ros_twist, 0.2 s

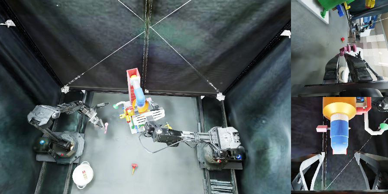R 164 0 401, 83 29 -48, -33 94 0, 61. L 105 234 108, -54 -76 -37, -37 -18 91, 12. Camera -207 7 1226, 44 -2 -90, 4 -100 4

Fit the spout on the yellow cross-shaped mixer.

right_twist: {linear: {x: 0.000, y: 0.000, z: 0.000}, angular: {x: 0.00, y: 0.00, z: 0.00}}
right_gripper: {position: 0.062}
left_twist: {linear: {x: 0.014, y: -0.113, z: 0.056}, angular: {x: -0.31, y: 0.40, z: 0.50}}
left_gripper: {position: 0.000}
